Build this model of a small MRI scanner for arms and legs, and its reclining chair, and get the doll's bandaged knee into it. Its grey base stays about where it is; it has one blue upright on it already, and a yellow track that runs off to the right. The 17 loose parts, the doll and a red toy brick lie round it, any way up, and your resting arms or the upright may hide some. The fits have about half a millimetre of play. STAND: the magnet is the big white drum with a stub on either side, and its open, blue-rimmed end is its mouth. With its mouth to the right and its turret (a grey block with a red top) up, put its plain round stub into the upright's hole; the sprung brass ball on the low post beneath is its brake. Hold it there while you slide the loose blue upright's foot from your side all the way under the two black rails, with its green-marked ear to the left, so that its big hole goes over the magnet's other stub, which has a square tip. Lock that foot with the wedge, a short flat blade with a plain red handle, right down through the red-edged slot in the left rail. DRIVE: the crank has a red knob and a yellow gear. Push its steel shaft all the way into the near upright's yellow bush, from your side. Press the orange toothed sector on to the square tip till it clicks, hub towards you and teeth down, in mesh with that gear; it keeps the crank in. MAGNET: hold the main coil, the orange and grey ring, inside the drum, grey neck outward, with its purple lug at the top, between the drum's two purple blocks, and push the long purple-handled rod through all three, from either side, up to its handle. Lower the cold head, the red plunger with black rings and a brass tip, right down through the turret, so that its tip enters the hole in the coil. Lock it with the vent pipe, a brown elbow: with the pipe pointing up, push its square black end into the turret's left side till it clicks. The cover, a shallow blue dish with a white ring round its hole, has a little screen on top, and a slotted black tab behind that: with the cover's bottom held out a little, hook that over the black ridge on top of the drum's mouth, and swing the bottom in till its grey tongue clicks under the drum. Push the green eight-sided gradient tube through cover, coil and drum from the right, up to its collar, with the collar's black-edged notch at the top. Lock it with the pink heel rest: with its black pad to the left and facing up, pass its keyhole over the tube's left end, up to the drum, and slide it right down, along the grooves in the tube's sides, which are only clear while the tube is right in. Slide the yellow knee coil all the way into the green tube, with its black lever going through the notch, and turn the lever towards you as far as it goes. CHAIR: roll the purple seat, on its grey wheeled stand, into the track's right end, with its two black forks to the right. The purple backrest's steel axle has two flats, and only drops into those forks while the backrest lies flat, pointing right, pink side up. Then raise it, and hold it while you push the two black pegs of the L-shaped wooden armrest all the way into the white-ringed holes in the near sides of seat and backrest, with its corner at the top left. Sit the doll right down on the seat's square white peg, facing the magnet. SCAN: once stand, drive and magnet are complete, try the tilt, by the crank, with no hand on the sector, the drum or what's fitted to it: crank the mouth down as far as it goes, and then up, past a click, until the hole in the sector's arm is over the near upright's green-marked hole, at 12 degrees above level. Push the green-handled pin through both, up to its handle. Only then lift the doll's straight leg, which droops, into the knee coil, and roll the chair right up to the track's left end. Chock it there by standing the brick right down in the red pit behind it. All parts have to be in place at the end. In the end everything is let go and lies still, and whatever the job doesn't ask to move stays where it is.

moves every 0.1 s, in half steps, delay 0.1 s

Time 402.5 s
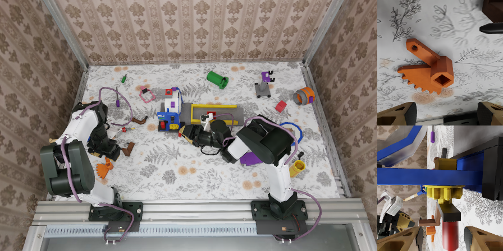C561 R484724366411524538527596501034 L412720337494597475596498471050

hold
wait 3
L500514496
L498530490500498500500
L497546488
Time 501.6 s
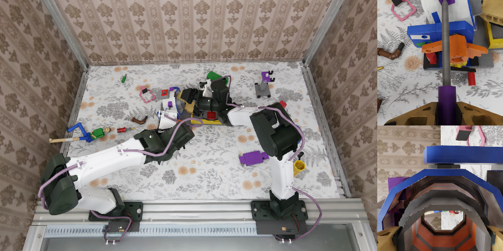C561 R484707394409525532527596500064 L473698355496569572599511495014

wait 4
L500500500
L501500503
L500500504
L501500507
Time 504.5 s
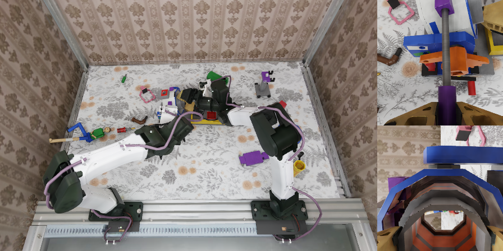C561 R484707394409525532527596499064 L474698360496570571599511495014

L504496520
L503496517
L503496517
L503496517
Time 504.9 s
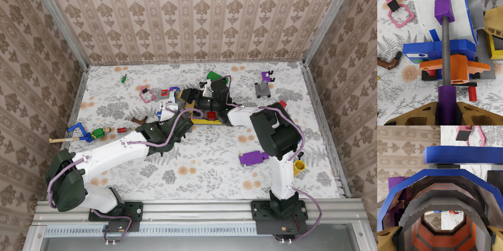C561 R484707394409525532527596499064 L474698362496570571599511495014

L504496520
L503496521
L503496517
L504496511
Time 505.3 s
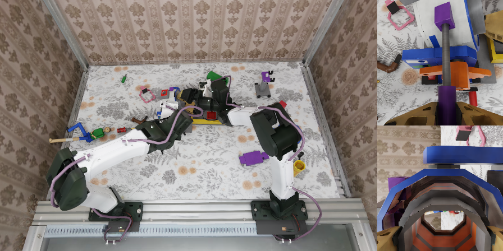C561 R484707394409525532527596499064 L474698364496570571599511495014

L504498506
L502498505
L502498505
L502498505
L502498505
L503498504
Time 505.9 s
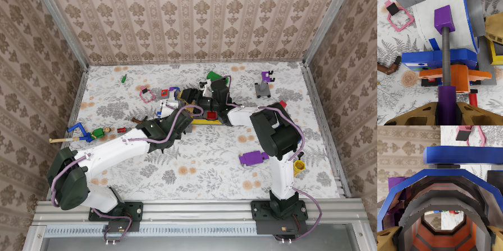C561 R484707394409525532527596499064 L474698365496570571599511494014

L501496503
L501496503
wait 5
L500498509
L501496516
L502496523
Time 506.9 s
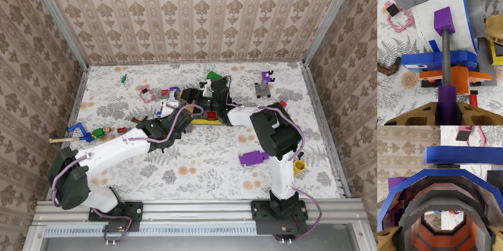C561 R484707394409525532527596499064 L474698365496570571599512494014

L502496523
L501496516
L502496514
L502496514
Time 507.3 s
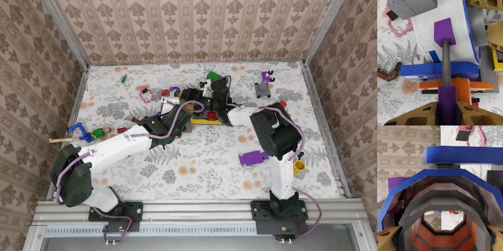C561 R484707394409525532527596499064 L474698368495570571599513494014

L501496516
L501496516
L501496516
L501496516
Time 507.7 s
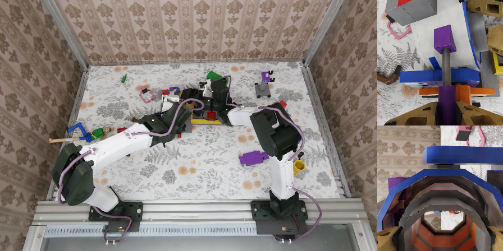C561 R484707394409525532527596499064 L474698370495570571599513494014

L501498512
L501498507
L503498504
L501496503
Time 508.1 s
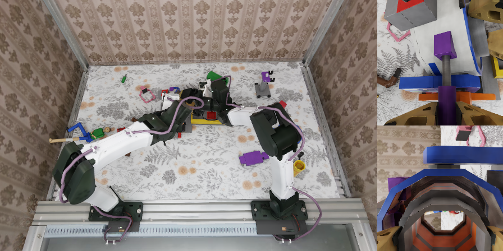C561 R484707394409525532527596499064 L475698372496570571599512494014

L501498503
L501496503
L501498503
hold
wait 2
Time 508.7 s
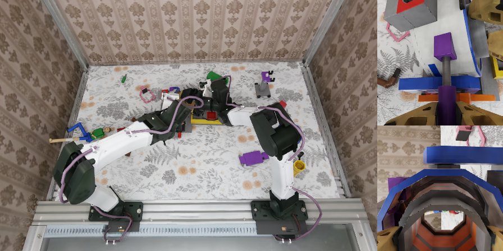C561 R484707394409525532527596499064 L475698372496570571599512494014

L500498504
L500498509502500496490
L500498509
L501498507
L500498504
hold
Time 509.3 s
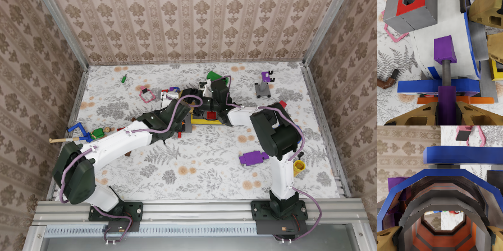C561 R484707394409525532527596499064 L475698373497570571599510494014

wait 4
L500498509
L501498516
L501498521
L501496521
L502496514
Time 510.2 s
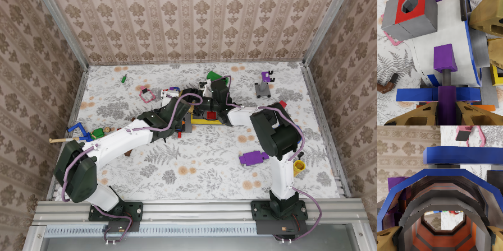C561 R484707394409525532527596499064 L475698375497570572599510494014

L501496516
L502496519
L500496518
L500496518
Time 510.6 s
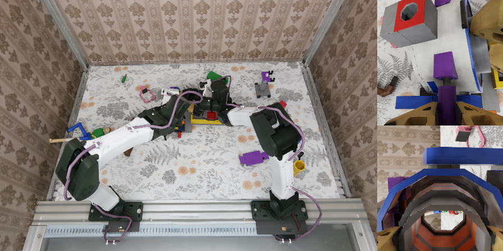C561 R484707394409525532527596499064 L475698377497570572599510494014

L501496512
L501496507
L500496504
L500496504
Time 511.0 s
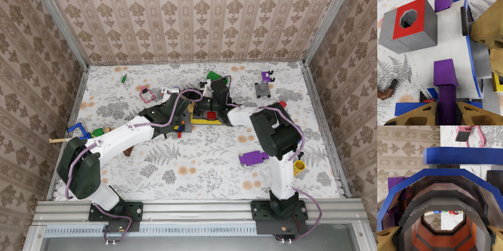C561 R484707394409525532527596499064 L475698379497570571599510494014

L500496504
L500498504
L501496503
L501496503
L500496504
L501498503
L501498503
L501498503
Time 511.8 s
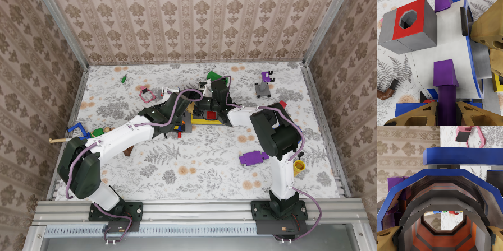C561 R484707394409525532527596499064 L475698379497570571599510494014

L501498503
hold
L501498503500500500522
L501498503500500500522
L499500502500500500518
L497520483492502507500
L496530476489504510500
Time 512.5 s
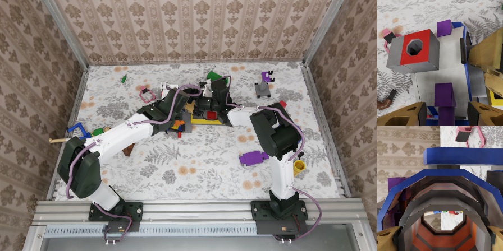C561 R484707394409525532527596499064 L476694382499566575600506496035

L493530477489504510500
L492518465489502510500
L496504452489504508500
L499486442490504506500
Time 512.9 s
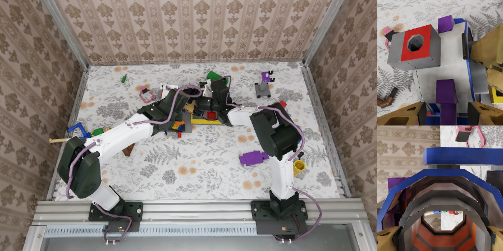C561 R484707394409525532527596499064 L475696380497568573599510495035

L498466439
L493460455
L491458472503496495500
L493462488505494494500
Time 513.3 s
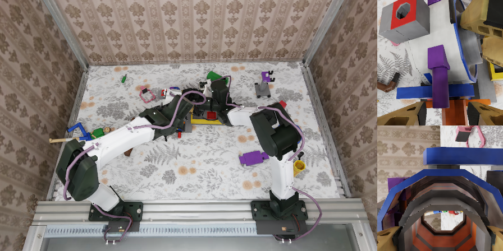C561 R484707394409525532527596499064 L476696374496571570599513492035

L495466491505496494500
L497466492506496492500
L499466493506498492500
L501468494506498492500
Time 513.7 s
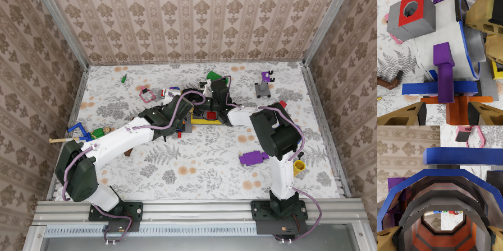C561 R484707394409525532527596499064 L475694373496571570599513493035

L502476496504498495500
L501490498
hold
L498506499
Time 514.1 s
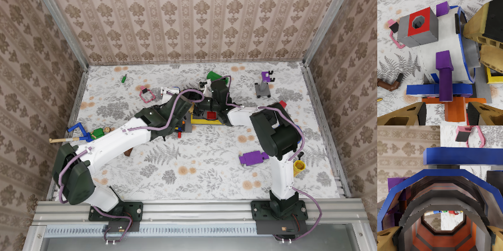C561 R484707394409525532527596499064 L476690373497569572599510494035

L500506500
L500506500
L500506500
L500504500
L500506500
L500504500
L500504500
L500504500
R504500502499502502490 L500504500
R506500505 L500504500
R505502503500502504490 L500504500
R502502501501502507490 L500504500
R502502501500500509490 L500504500
R504506502500500509490 L500504500
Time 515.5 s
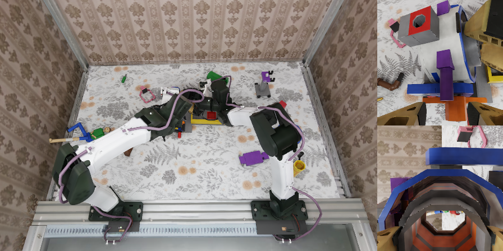C561 R484706394409524533526597500064 L475691372497569572599511494035

R504506502500500509490 L500504500
R502506501500502509490 L500504500
R502506501502502510490 L500504500
R502506501502502510490
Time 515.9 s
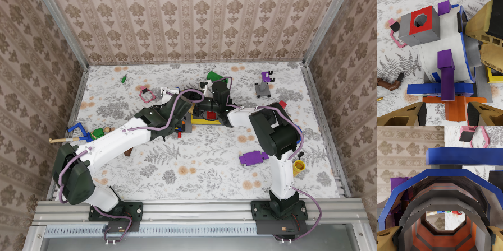C561 R484707394408522533523597500064 L475691372497569572599511494035

R504506502500500509490 L500504500
R504506502500500509490
R504506502500500509490
R503506499500502509490 L500504500
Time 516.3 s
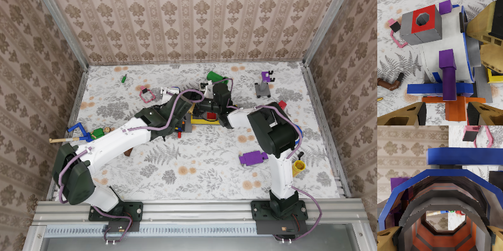C561 R484707394407518532519598500064 L475691372497569572599511494035

R502506501500502509490
R502506501501502507490
R502506501501502507490
R504506502501502507490
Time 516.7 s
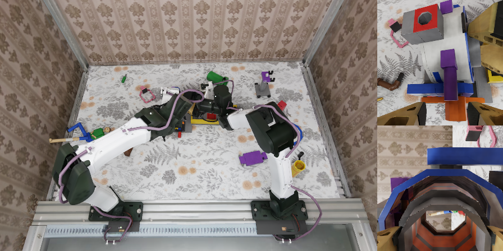C561 R484707394407514532515599500064 L475691372497569572599511494035

R502506501500502509490
R502506501498500508490
R502504501499500506490
R502504501499500506490
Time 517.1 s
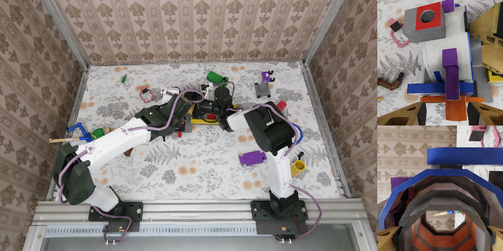C561 R484707394406510533511599501064 L475691372497570572599511494035

R502504501499502506490
R502504501499502506490
R502504501499502506490
R502504501499502506490
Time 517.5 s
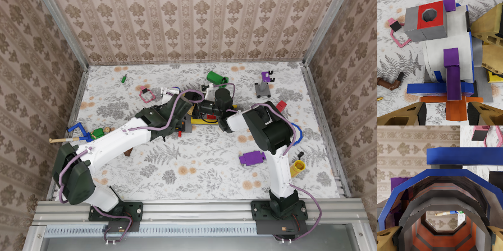C561 R484708394406507533508600501064 L475691372496570572599511494035

R502504501499502506490
R502504501499500506490
R502504501499500506490
R502504501499500506490
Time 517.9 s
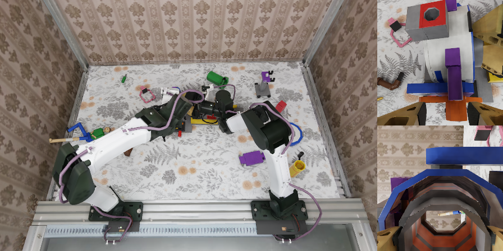C561 R484708394406504533504600501064 L475691372496570572599511494035

R502504501499500506490
R502504501499502506490
R502504501499502506490
R504504502499502506490
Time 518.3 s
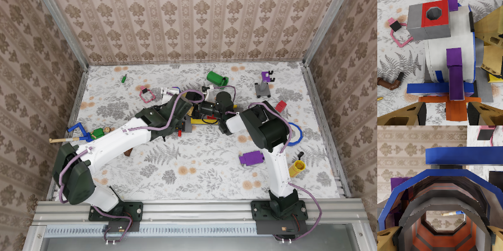C561 R484708394405500533501600501064 L475691372496570572599511494035

R502504501
R502504501
R502504501
R504504502
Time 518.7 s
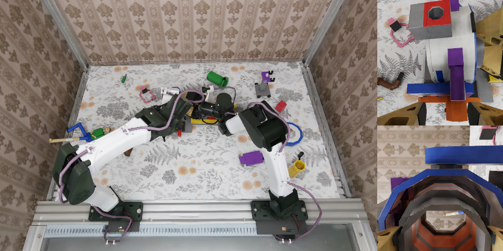C561 R484708394405499533499600501064 L475691372496570572599511494035

R501504503
R501502503
hold
hold
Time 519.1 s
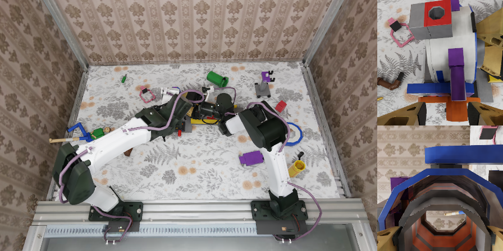C561 R484708394405498533499600501064 L475691372496570572599511494035

hold
R502502501500500500516
R502502501500500500516
R502502501500500500514
R502508501
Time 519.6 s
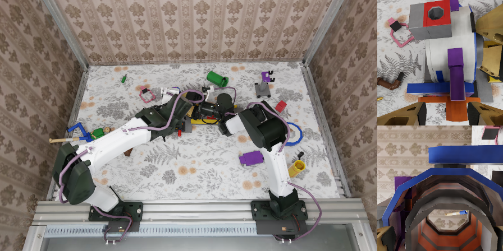C561 R484707394406497533498600502078 L475691372496570572599511494035

R501510503
R500510500
R507510499
R515508496
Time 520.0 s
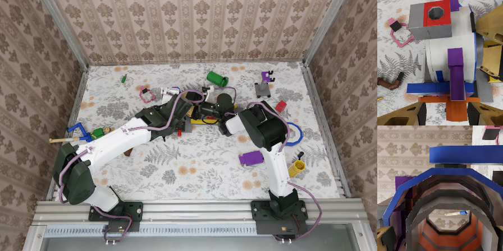C561 R484708394406497533498600502079 L475691372496570572599511494035

R520506494
R523500493
R522490491
R521484488
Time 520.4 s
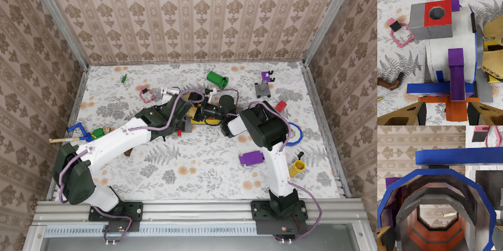C561 R488711393406500534500600499079 L475691372496570572599511494035

R516478490505496503500
R513470491507496503500
R511464490509496504500
R514466489509496504500
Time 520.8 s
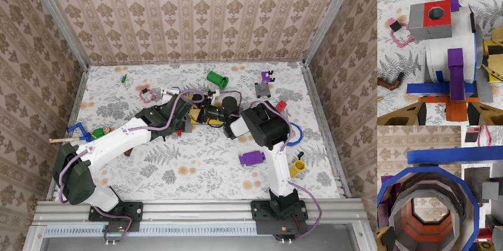C561 R491713393406501535501600497079 L475691372496570572599511494035

R516462490509496504500
R516460490509496504500
R511460490507496503500
R506462492507496503500
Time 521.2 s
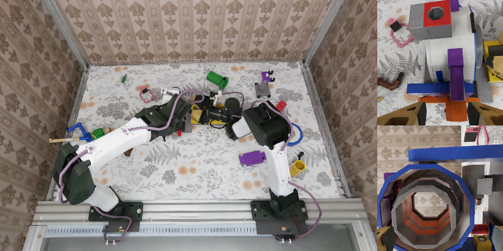C561 R493714392406501534500600498079 L475691372496570572599511494035

R501462494507498503500
R501462494507498503500
R501462494507498503500
R500462496505498503500
